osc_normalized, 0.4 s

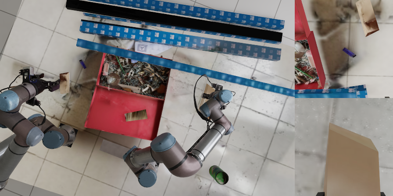R 636 -537 58, 0 0 -100, 13 -99 -1, 68. L 366 381 420, 48 -1 -88, -1 100 -2, 88. Camera 414 -140 1511, 4 1 -100, 37 -93 1

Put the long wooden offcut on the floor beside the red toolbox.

[-0.001, -0.005, -0.024, 0.035, 0.011, -0.004, 0.36, 0.000, 0.000, 0.000, 0.000, 0.000, 0.000, -1.00]
